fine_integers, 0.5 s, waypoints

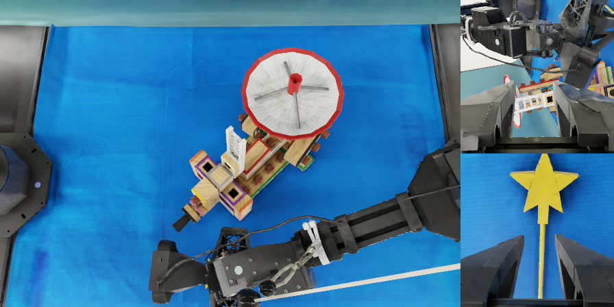R -167 8 44, 0 3 -100, 100 -6 -1, 24. L -244 180 290, 16 -91 -39, -12 38 -92, 29. Camera -174 -5 791, 30 2 -95, 2 -100 -2
-16666,849,4366,-22627,-21408,-293,2385,-24382,17981,29047,-2902,25442,-16904,2868

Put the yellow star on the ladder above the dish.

-16439,292,1683,-22828,-21608,-89,2294,-24384,17981,29047,-2894,25441,-16901,2890
